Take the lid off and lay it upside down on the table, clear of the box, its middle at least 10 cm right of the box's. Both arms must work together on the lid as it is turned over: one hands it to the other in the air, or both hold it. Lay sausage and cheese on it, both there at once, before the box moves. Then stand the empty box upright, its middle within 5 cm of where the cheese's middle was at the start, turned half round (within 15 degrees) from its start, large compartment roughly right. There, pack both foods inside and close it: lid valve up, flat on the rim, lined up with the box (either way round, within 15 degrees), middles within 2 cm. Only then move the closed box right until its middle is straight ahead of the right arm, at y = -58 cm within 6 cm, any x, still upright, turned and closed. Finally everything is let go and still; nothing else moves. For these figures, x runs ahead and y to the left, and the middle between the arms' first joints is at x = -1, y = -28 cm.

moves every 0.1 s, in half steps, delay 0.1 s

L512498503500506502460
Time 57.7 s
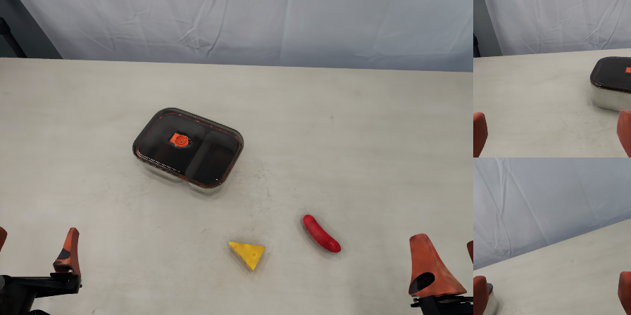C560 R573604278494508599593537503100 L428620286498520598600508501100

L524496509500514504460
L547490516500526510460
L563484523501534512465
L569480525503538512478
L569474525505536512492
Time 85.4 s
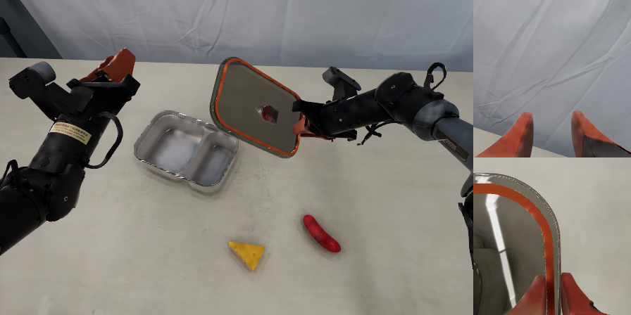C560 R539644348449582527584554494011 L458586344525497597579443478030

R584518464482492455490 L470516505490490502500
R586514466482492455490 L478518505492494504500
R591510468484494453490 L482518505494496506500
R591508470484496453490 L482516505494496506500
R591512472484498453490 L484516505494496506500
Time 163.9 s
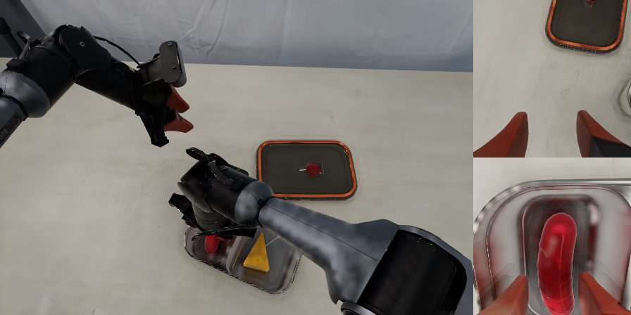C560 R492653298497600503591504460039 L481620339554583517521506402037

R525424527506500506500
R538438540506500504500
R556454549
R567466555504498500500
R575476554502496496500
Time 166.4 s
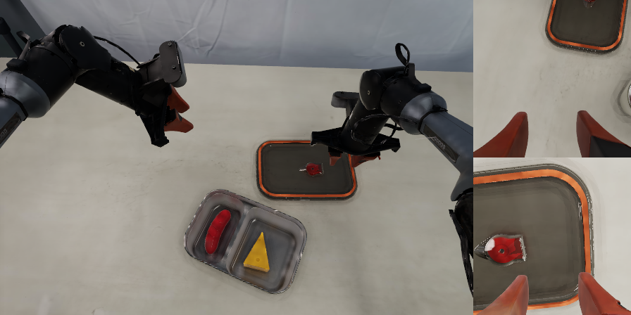C560 R562649332502600500599498489039 L481620339554583517521506402037

R549544512500488494500
R532540504500492496500
R522536501
R518530503
R514528503
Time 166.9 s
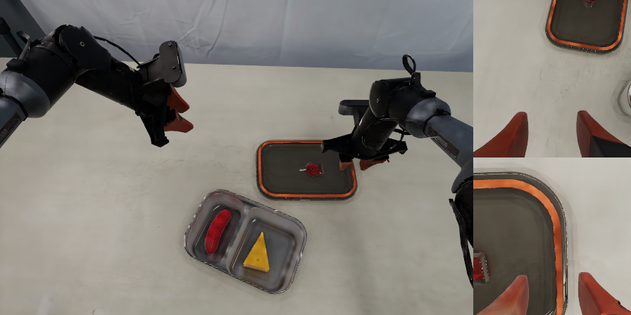C560 R569657334503600499600497495039 L481620339554583517521506402037

R514524503
R514520501
R514520501
R514520501
R514520501
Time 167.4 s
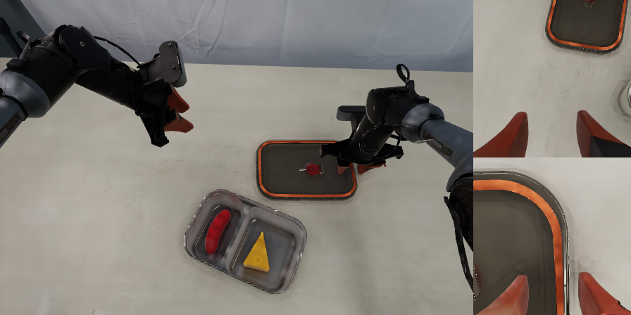C560 R569661334503600500600497495039 L481620339554583517521506402037

R514514501
R514508501
R514506501
R514506499
R512506499
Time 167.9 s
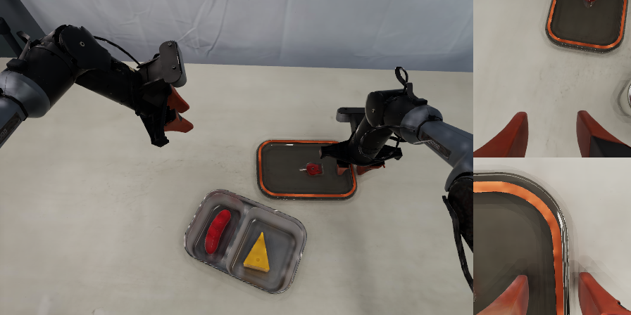C560 R569663334502600500600498496039 L481620339554583517521506402037

R510506500
R510506500
R510506500
R510506500
R510506498
R510506498
R510506498
R510506498
R508506498
R508506498
R506504498
R506504498
R506504498
R504504498
R504504496
R504504496
R502504496
R502504496
R502504496
R502504496
R502504496
R502504496
R502504496498500498462
R500504496498500500462
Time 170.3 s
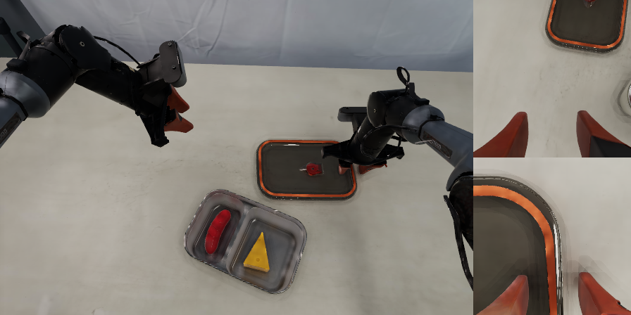C560 R570663334503600501600497496024 L481620339554583517521506402037

R500504496498500500477
R496504496498502500489
R496504498498502500490
R496502498498502500490
R496488498
R496472496
R498450498
R498430498
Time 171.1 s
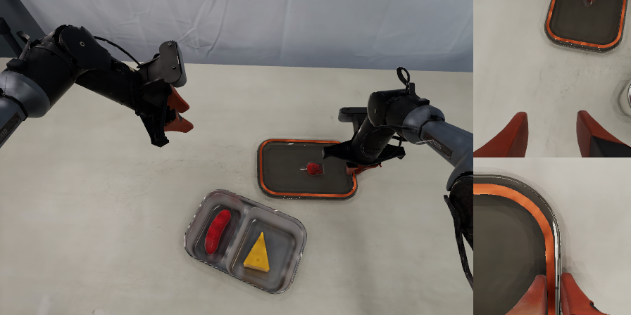C560 R571663334504600500600496497011 L481620339554583517521506402037

R494434504
R488442511508502504490
R487452515510500504490
R487458515508500504490
R487460513508500504490
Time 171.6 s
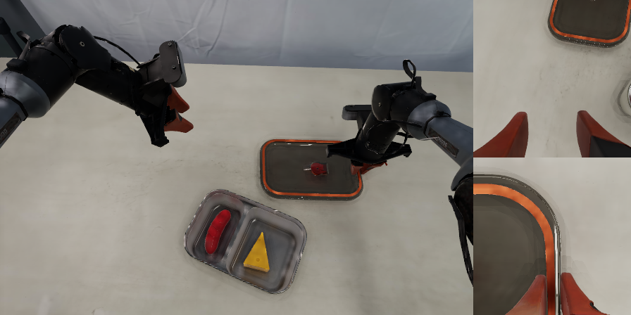C560 R572659332505600496600494496011 L481620339554583517521506402037

R487460513508500504490
R487462513508500504490
R487462513508500504490
R487462513508500504490
R487462513508500504490
R489466513508500504490
R488478509506500502490
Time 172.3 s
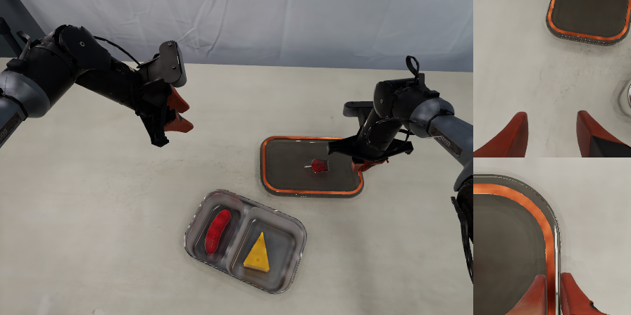C560 R572655334505600499600495496011 L481620339554583517521506402037

R490490502
R492496500
R492496500
R492496500
R492498500
R490496500
R492498500
R494498500
R494498500
R494498500
R494498500
R494498500
R494498500
R496498500
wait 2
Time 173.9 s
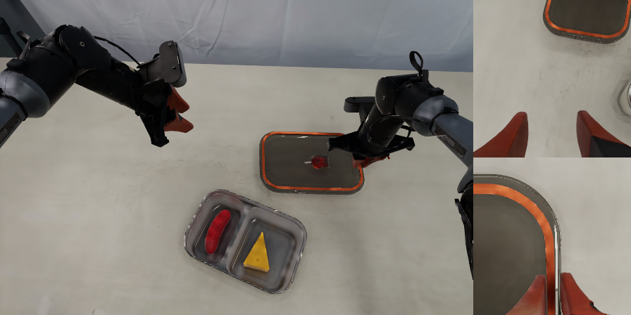C560 R572654334505600500600495496011 L481620339554583517521506402037

hold
R503492518514496499490 L504512510506486508491
R506482538530492497490 L511526521511474517491
R508476552542488496490 L512530531517462521495
R511472560548484494490 L512524539525458521500
R511470558548480492490 L506512546533458514500
R511468556548478492490 L506504550537460510500
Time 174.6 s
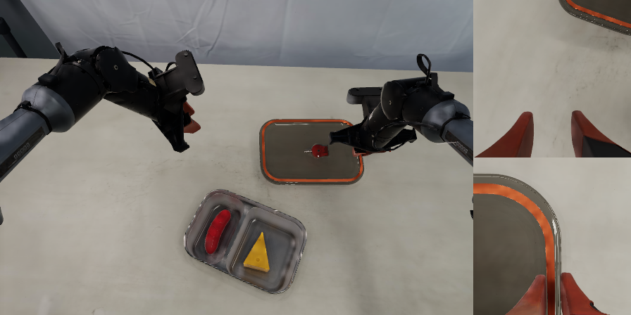C560 R572650341505598520600495500011 L483626342539586531538516409029

R506464552550478492490 L508490552542466502500
R504460550550476490490 L512480551546470496500
R504454546550478490490 L522468545549478488500
R502450544552476490490 L530460541551484482500
R502446538552478490490 L539452530547494474500
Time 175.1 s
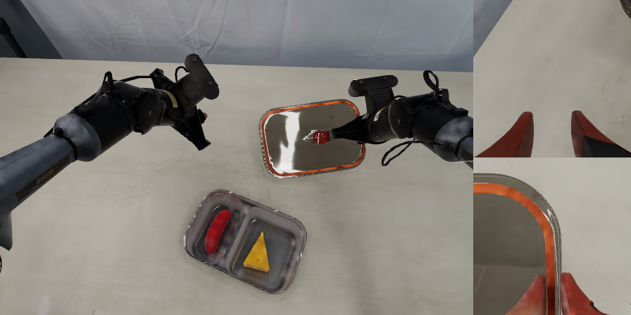C560 R572643349504587550599489512011 L485627351528575560556538426029

R502444534552478490490 L549448522545502468500
R503440528550478490490 L556444507538512462500
R501438524552478490490 L562444495534518460500
R499436518551480488490 L563448481526526459500
R499434512550480490490 L565450469518532457500
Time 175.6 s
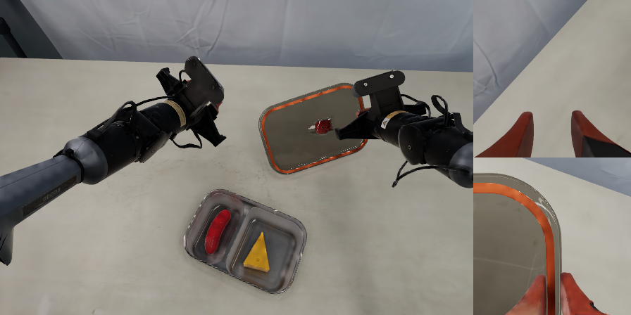C560 R571632354498564577595476523011 L494621354545548575563542435029

R498430506550482490490 L562456455510536457500
R496428502550482494490 L554462447504538460500
R492426496552482492490 L543468442496540462500
R492426490552480492490 L537472436490540464500
R489424483552480490490 L527476429484542467500
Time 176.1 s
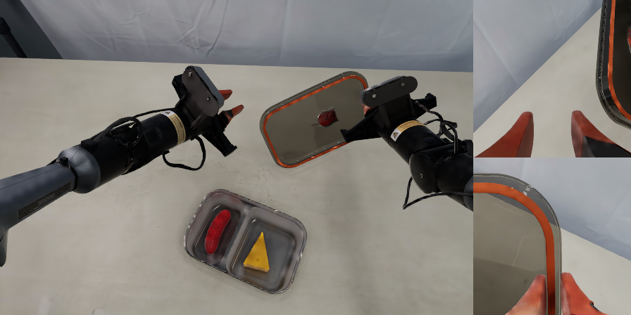C560 R569622353491542590591465525011 L504617346569534564557529423029

R489424479550480492490 L521478427483542471500
R489442484538486494490 L513482445487530479500
R489450484534486496490 L506484450487526485500
R491454482530488497490 L502486454487524487500
R491456480528488497490 L498488456487522489500
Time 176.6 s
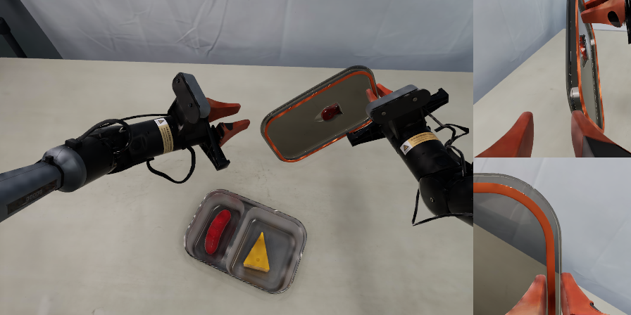C560 R567610350483517597586455524011 L507614335586527543542511410029

R491460482524490497490 L498488460490520490500
R493466484522490497490 L498488466490516492500
R495470486520492499490 L497488470492514492500
R495474486518492499490 L497488472492514494500
R493474486516492499490 L495490472492514494500
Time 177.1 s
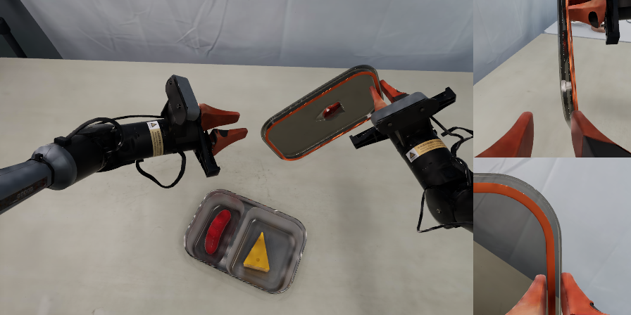C560 R566606347478507597584450523011 L506614330591525533534502406029

R493474486516492499490 L495490472492514494500
R495476488516494499490 L497488476494512494500
R496482490512496499490 L499490482496508496500
R498486494508496500490 L501490486498506496500
R500490496506498502490 L500492490
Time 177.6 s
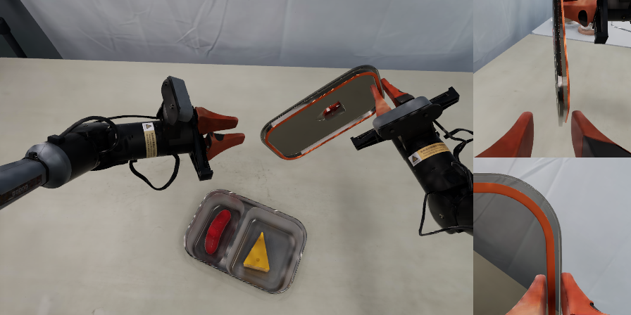C560 R565603345475502597583448522011 L505613328593525528529498404029

R500490496506498502490 L500492490
R500490496506498502490 L500492492
R500490496506498502490 L500492492
R500490496506498502490 L500494492
R500490496506498502490 L502494492
R500490496506498502490 L502492492
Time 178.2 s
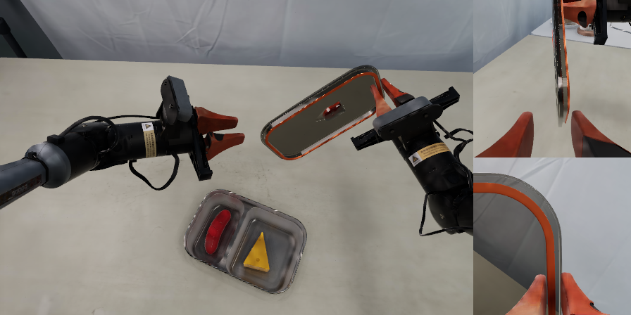C560 R565603345475502597583448522011 L505613328593524528529497404029

R500492498 L502492492
R500496498 L502494492
L502494492
L502494492
L502492492
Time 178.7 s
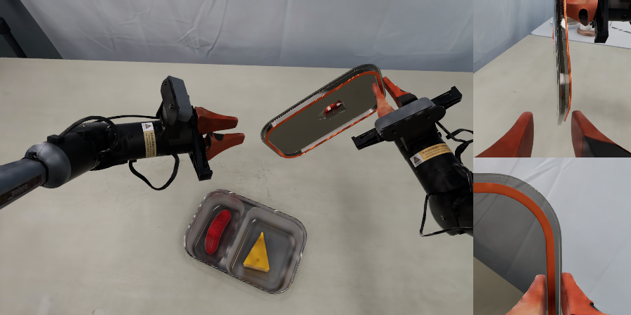C560 R565602345474499597583448522011 L505613328593524527529497404029

L502492492
L500494492
L500494494
L500494494
L518498493
L534502494498502498500
L534502496
L534504500
L530504505498500498500
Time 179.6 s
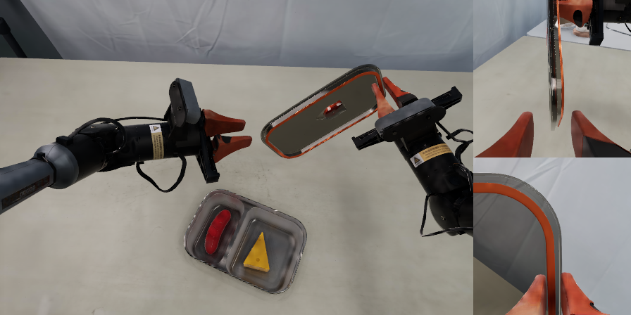C560 R565602345474499597583448522011 L509614326594524526528496404029

L530504507
L526502507
L524502507
L522500505
L522502505
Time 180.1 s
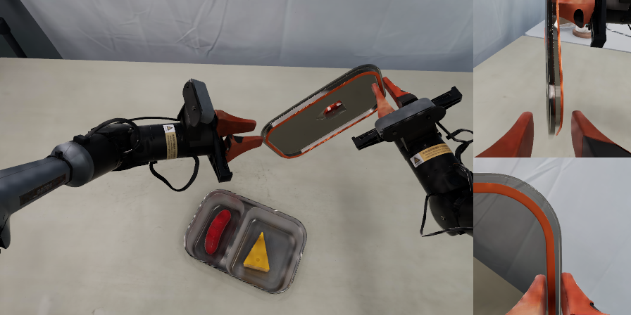C560 R565602345474499597583448522011 L513615327594524526527495404029

L522500505
L516500503
L510498504
L506498502
L506496502
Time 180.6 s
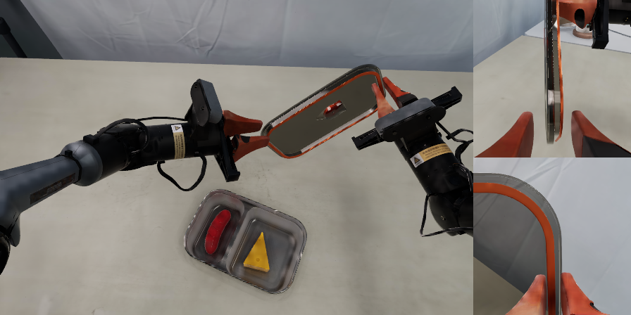C560 R565602345474499597583448522011 L516615328594524526528494404029

L506498502
L506498502
L506496502
L506496502
L506496502
L506496500
L504498500
L504498500
L504498500
L504498500
L504496500500500500471
L504498500500500500471
L504498502500500500486
L504496500500500498495
L504496500500500498495
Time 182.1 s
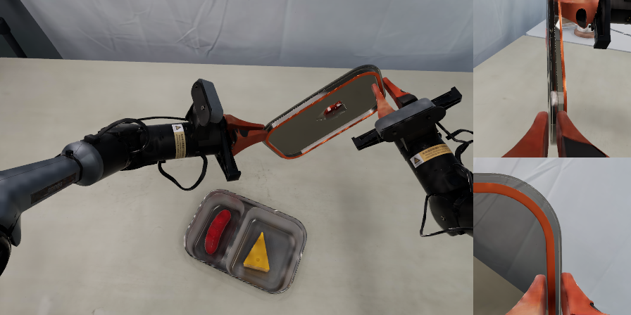C560 R565602345474499597583448522011 L516616328593524526528495404006

L504496498500500498495
L504496498
L504496498
L504498498
L504498498
L504496498
L502496498
L502496498
L504496498
L504498498
L502496498
L504496498
L504496498
L502498498
R500498502500500500528 L502496498
R500498502500500500528 L504496498
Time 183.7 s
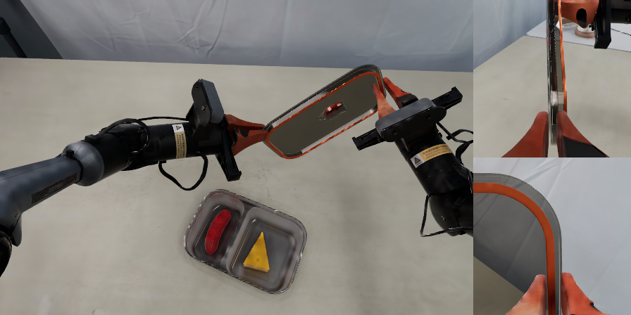C560 R565602345474499597583448522018 L516616328593524526528496404006

R500500500500500500520 L502496498
L502494498
L502492496
R502504500 L502492496
R502506500 L502492498
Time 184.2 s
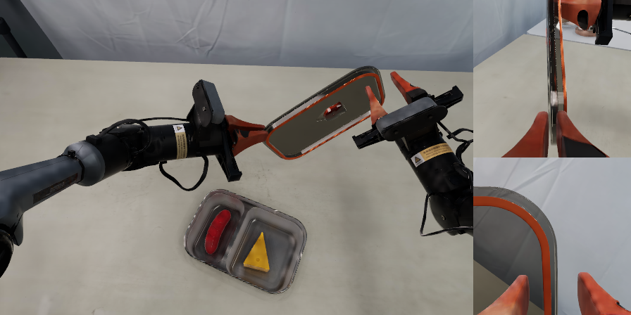C560 R565601345474498597583449521038 L516616328593525527529496404006

R513506475 L502490498
R524508449 L502488498
R533506442498504498500 L476494493510504502495
R532502448 L447500491522504507495
R521500469 L425500482537508512495
R511500483 L417494478545508514495
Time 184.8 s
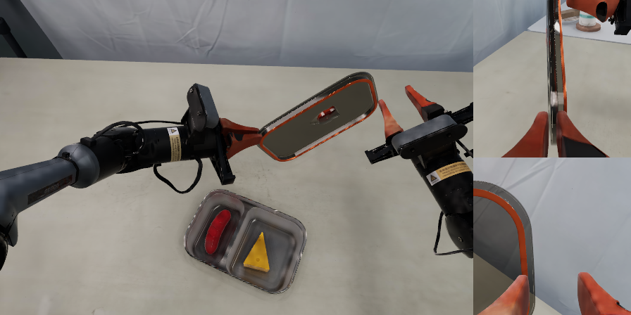C560 R570601337476498597584449520038 L512618328592527527528501404006

R504502492 L422484468551512516495
R502504494 L428480461551512516495
R502504494 L438478455551514516495
R504504494 L444478453551514514495
R504504494 L452478450551514514495
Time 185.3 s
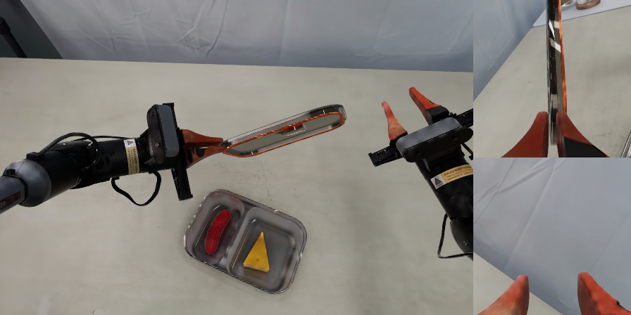C560 R570601336476498597583449520038 L496618322590529531521534408006

R504504494 L456478450551512516495
R502504494 L461478448551512516495
R502504494 L465480446549514516495
R502502496 L471482445549514516495
R502502498 L475484443549514516495
